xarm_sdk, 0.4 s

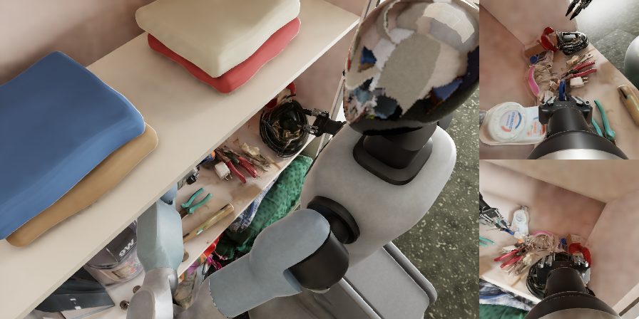R 351 -317 170, 97 8 -24, 16 -92 35, 42. L 511 39 100, 30 -68 -67, -83 16 -53, 23. Camera -46 445 1124, 37 -42 -83, -75 -66 0
right.set_servo_cartesian([350.9, -316.6, 169.7, 125.3, -64.9, 61.9])
right.set_gripper_position(342)
left.set_servo_cartesian([510.8, 39.1, 100.1, -141.5, -31.3, -123.3])
left.set_gripper_position(187)

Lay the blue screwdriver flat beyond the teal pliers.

right.set_gripper_position(344)
left.set_servo_cartesian([530.1, 59.0, 56.9, -155.2, -26.3, -117.3])
left.set_gripper_position(0)
